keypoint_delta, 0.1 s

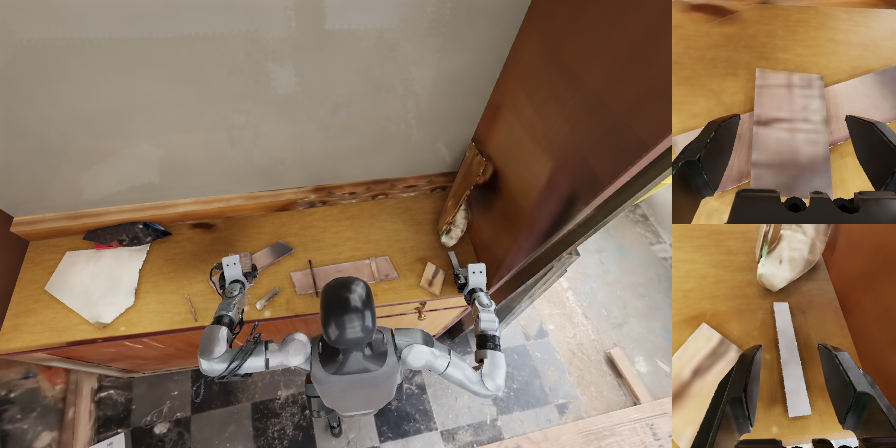R 373 1041 391, -3 53 85, 100 0 4, 41. L -330 1041 409, -16 60 78, 98 2 19, 81. Camera 1907, -2 88 48, 100 2 0

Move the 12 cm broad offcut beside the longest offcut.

R500500500495500500504500500 L497512505504500501496502497
